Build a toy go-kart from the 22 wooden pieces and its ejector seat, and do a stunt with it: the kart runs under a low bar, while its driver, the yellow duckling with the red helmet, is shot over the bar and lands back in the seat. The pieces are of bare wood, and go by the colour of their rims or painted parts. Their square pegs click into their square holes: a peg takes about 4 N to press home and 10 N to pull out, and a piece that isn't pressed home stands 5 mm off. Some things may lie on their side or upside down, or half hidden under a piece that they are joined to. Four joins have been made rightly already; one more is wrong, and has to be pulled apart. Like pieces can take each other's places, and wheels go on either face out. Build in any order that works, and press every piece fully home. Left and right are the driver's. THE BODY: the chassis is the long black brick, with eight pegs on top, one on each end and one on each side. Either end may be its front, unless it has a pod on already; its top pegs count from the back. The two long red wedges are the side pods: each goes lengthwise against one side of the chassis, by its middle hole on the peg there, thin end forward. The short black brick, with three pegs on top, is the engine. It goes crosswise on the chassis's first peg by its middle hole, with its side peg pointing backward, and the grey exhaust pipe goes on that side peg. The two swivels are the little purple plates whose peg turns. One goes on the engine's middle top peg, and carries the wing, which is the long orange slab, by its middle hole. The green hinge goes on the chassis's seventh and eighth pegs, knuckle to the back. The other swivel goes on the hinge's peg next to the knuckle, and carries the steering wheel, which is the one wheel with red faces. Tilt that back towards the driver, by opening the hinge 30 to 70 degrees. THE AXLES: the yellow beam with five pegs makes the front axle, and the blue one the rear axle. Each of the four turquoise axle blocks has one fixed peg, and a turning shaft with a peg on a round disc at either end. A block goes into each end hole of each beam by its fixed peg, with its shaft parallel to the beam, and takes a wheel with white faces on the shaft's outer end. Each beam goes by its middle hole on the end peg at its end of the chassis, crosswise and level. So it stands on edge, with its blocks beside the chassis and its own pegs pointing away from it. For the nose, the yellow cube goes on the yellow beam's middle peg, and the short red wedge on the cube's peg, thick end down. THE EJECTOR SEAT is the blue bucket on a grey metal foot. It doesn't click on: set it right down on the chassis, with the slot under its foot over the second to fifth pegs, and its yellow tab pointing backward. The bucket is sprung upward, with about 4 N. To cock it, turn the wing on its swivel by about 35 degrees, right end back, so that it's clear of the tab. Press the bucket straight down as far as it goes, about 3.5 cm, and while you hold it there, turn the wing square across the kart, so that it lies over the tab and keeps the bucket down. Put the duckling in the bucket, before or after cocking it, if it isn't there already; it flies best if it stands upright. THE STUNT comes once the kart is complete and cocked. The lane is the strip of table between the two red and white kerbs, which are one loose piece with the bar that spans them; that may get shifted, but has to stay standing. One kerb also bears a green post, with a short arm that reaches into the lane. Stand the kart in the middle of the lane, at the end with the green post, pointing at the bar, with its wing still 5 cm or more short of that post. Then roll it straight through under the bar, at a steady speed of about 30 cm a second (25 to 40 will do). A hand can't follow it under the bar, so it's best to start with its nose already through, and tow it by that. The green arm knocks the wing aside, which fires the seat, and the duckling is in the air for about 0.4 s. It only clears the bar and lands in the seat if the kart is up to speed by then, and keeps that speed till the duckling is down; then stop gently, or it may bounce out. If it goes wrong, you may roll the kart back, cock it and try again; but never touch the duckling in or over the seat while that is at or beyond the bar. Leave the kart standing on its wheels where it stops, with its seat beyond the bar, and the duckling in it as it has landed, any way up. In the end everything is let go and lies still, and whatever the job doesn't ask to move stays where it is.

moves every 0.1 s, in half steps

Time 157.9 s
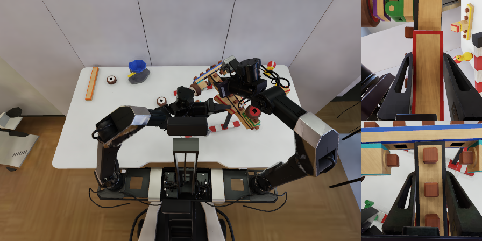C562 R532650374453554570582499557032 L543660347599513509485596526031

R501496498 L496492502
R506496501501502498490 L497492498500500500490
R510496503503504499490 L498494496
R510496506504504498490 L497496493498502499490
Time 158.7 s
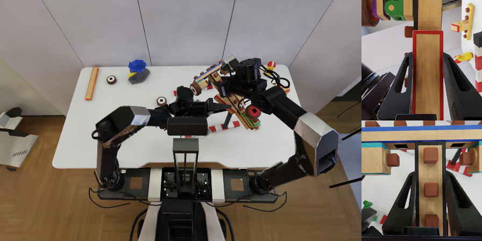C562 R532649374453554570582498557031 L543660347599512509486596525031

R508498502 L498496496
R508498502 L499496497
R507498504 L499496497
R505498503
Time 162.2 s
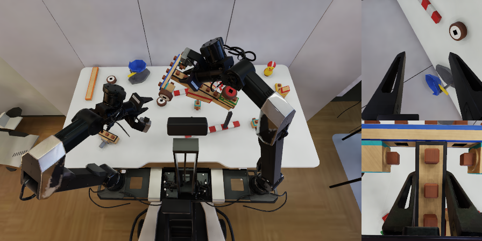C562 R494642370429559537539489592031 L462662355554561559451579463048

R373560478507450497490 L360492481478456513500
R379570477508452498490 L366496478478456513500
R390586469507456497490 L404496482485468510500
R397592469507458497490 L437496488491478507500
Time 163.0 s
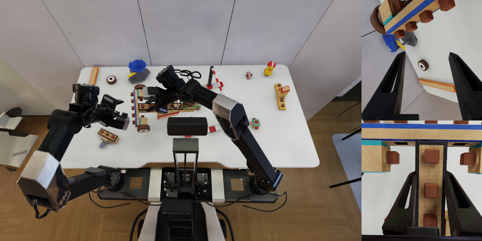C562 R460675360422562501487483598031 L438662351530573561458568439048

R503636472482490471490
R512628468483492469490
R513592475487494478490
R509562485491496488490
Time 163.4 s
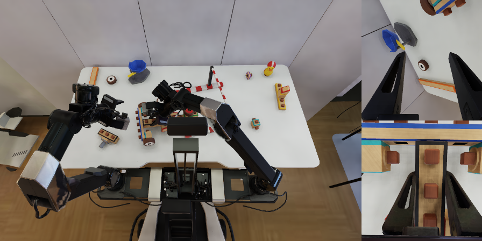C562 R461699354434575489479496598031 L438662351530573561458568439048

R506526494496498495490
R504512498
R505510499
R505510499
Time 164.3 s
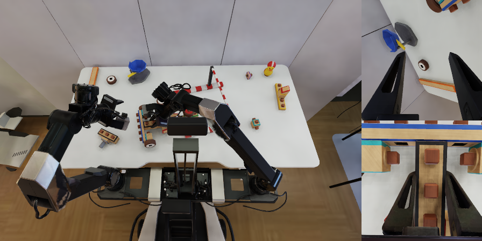C562 R461702353436576487478498598031 L438661351531573561458568440048

hold
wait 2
R500506500502500497490
R501514498502500492490
R501516498502500489490
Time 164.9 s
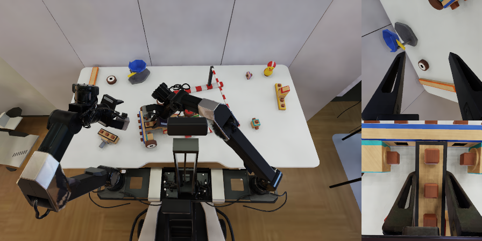C562 R462704354439578488479499598031 L438661351531573561458568440048

R498510499502500492490
R496506500
R495504501
R495506501
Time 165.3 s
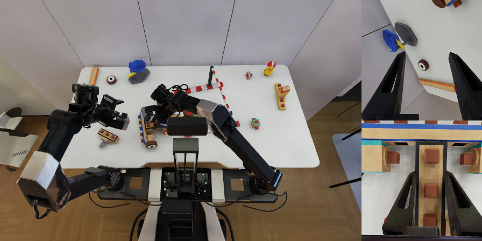C562 R462706353441580488479499598031 L438661351531573561458568440048

R495508501
R497508501
R497506501
R497506501
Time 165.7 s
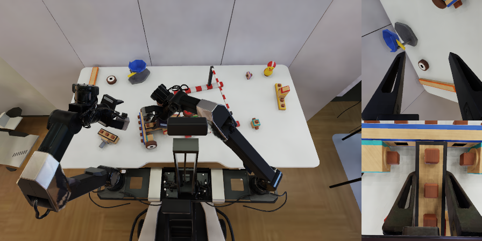C562 R462706353440579488479498598031 L438661351531573561458568440048

R497506501
R497506501
R497506501
R498506499
R500506500
R502504501
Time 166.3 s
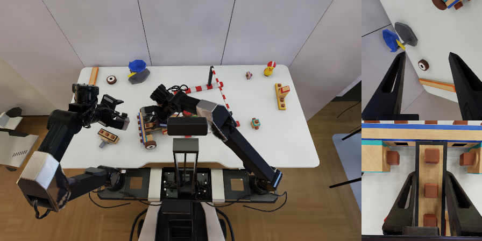C562 R461706353440579488478498598031 L438661351531573561458568440048

R502504501
R503504502
R503506502
R503504502
R502504501
R502504501
R502504501
R502504501
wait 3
R502502501500500500518
R502502501500500500518
R499500497498500499516
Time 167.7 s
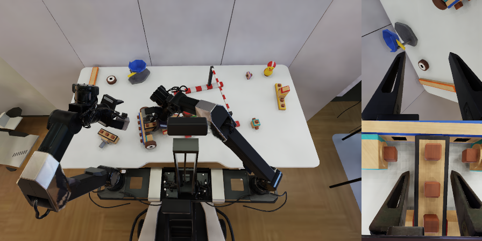C562 R462708354442581489478498598047 L438661351531573561458568440048

R496486495
R495482497
R497486498
R498492499
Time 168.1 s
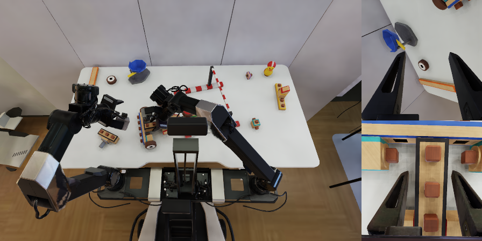C562 R461707353441580489478497597048 L438661351531573561458568440048

hold
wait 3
R511486502
R523472504
R551438516501508503500
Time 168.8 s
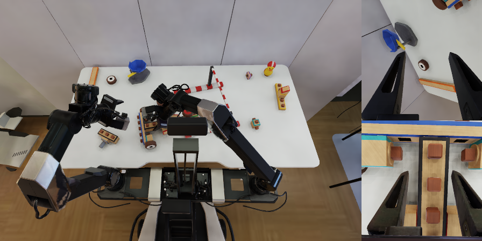C562 R464703353441580488478498598048 L438661351531573561458568440048

R575416531501516503500
R601412546502528501500
R613420553502536501500
R624436553502542501500
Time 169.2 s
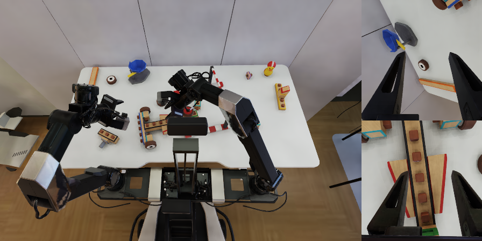C562 R482687362438579501497497600048 L438661351531573561458568440048

R627444553502544501500
R631450550502544501500
R634456549502544501500
R637464547502546501500
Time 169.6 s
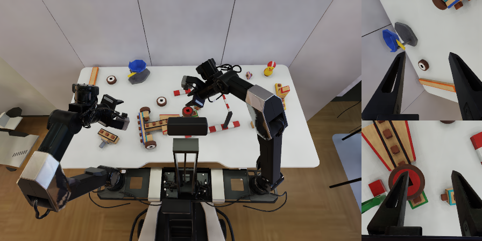C562 R507678372440578519527497596048 L438661351531573561458568440048

R639468544502546501500
R641474540502546501500
R642480538501548503500
R644490535501548503500
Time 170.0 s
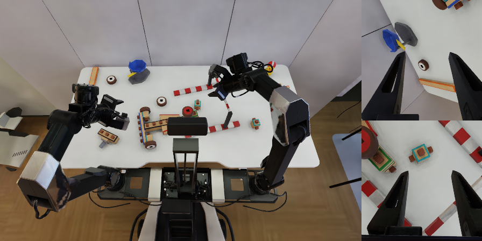C562 R533673380448577538555497583048 L438661351531573561458568440048

R647498532502548501500
R649506528502548501500
R649512524502548501500
R648522518501548503500
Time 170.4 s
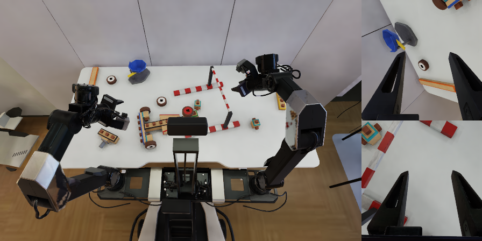C562 R557673385459575552576497565048 L438661351531573561458568440048

R647528515501548503500
R645536510501548503500
R645542507502548501500
R643550502502548501500
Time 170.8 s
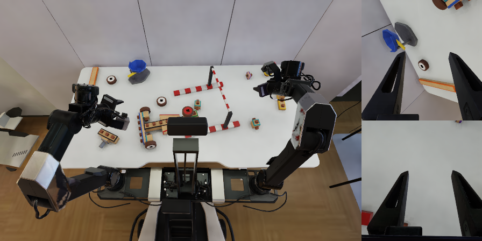C562 R588679389479573565594497534048 L438661351531573561458568440048

R642556501502548504500
R637568498501548503500
R633576496501546503500
R615586494500540504500
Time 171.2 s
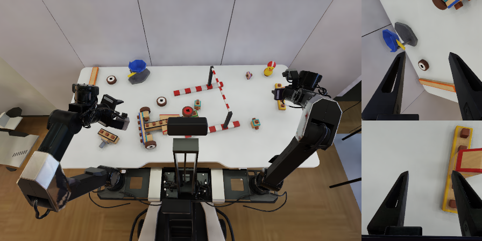C562 R611689389496571571600498507048 L438661351531573561458568440048

R604592494500536504500
R560578501497522501500
R524562507496508500500
R500530507
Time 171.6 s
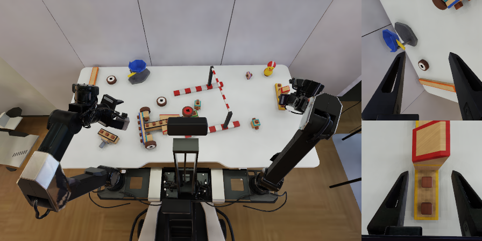C562 R625703390507571570599500490048 L438661351531573561458568440048

R496512502
R498504499
R498502499
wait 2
R499512513
R499518525500502500500
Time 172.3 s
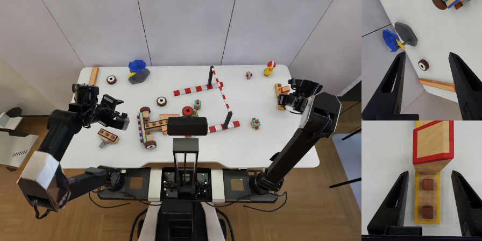C562 R625705392508571570599500490048 L438661351531573561458568440048

R500524528
R500512519
R501510514
R501510514
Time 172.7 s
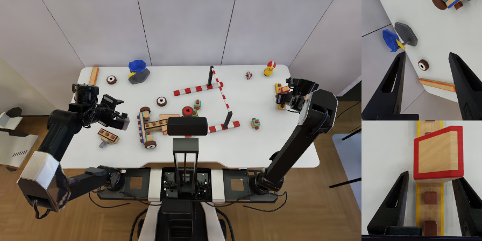C562 R624708395508571570599500489048 L438661351531573561458568440048

R501512514
R502512513
R502510513
R503508511
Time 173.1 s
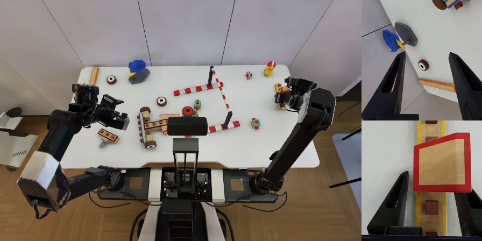C562 R625710397508571570599500489048 L438661351531573561458568440048

R503510511
R502506508502500501460
R501504505500500500460
R501500503500500500465
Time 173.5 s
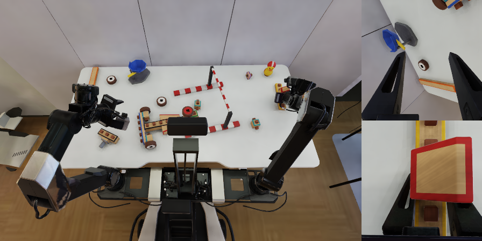C562 R625711398508571570599500489031 L438661351531573561458568440048

R499500502500500500470
R499500502500500500470
R499500502500500500470
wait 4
R496486507498498499490
R490474513496496500490
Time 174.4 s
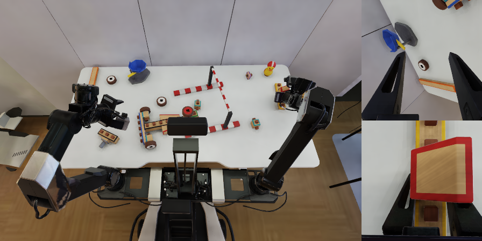C562 R625710399508572569599500489031 L438661351531573561458568440048

R460458493486492501490
R436444471477488503490
R412414468479494504490
R408396475486502503490
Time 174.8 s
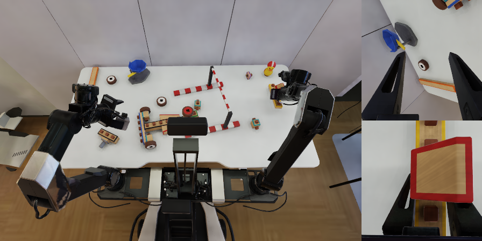C562 R612700393503583556600502492031 L438661351531573561458568440048

R396392487493504503490
R392396494496506500490
R384408507498504499490
R379412519501504498490
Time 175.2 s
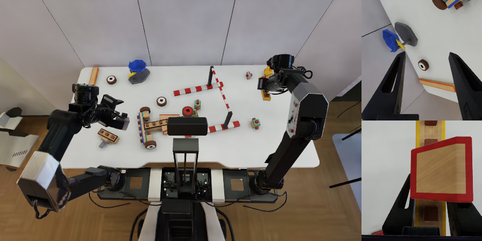C562 R591683392506586551599502485031 L438661351531573561458568440048

R376422528507504497490
R373434534510502499490
R366450537513500501490
R365460538515502502490
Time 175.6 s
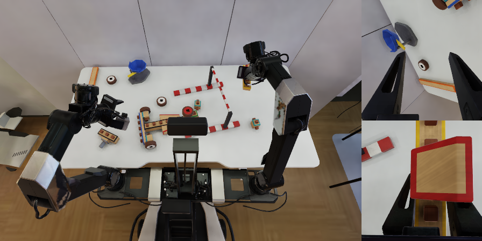C562 R567671398509582557598503480031 L438661351531573561458568440048

R360472535518500506490
R359482533521500508490
R358496527522500511490
R356504523525500513490
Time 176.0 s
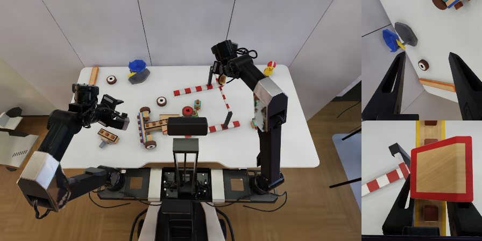C562 R541668404507573568597512478031 L438661351531573561458568440048

R356516514526500515490
R356524507524498519490
R362538497522496518490
R367548493520496517490
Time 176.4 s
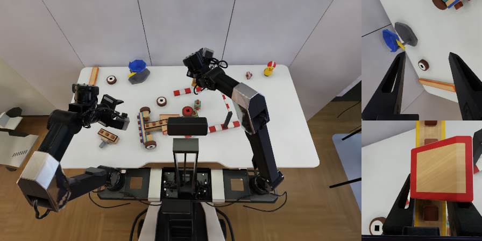C562 R514672406498560580594528481031 L438661351531573561458568440048

R386574472508492502490
R404592454498488487490
R447598433482486464490
R478594419471484448490
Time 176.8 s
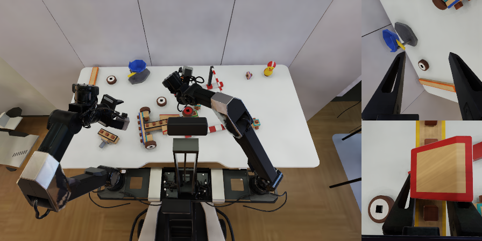C562 R499690396501565576598513487031 L438661351531573561458568440048

R502564445478488459490
R506536474489492479490
R510512494495498492490
R509504501
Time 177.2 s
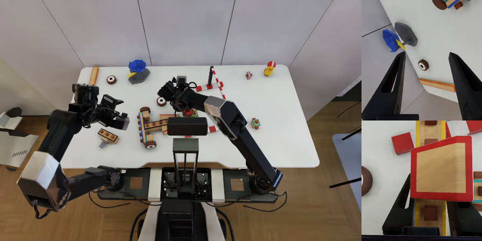C562 R499697390507571570600498492031 L438661351531573561458568440048

R505498503
R505496503
R505498503
R504496505
R502496504
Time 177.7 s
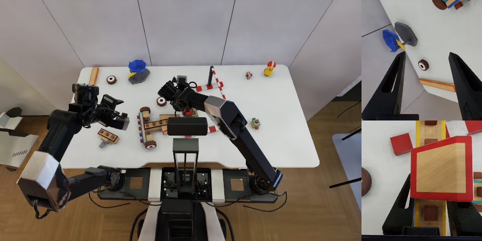C562 R499697390508571570600497492031 L438661351531573561458568440048

hold
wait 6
R521502512
R540502526
R556504531
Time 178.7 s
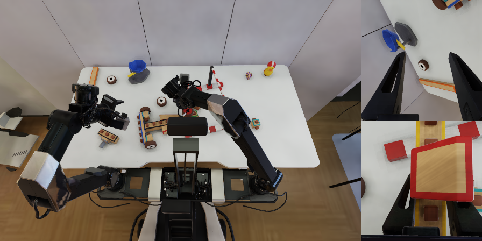C562 R502697392507571570600498493031 L438661351531573561458568440048

R556506531
R548508524
R543508521
R535506516501502503490
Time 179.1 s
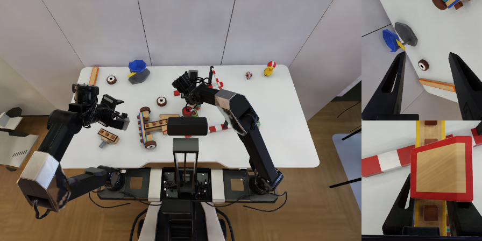C562 R512698398507570571600498492031 L438661351531573561458568440048

R528506512
R522506511
R518504509
R516504508
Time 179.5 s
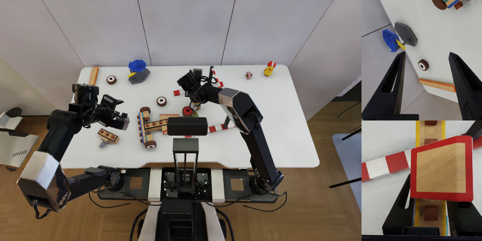C562 R516698400507570571600499491031 L438661351531573561458568440048

R515504506
R515504506
R510504503
R503506502
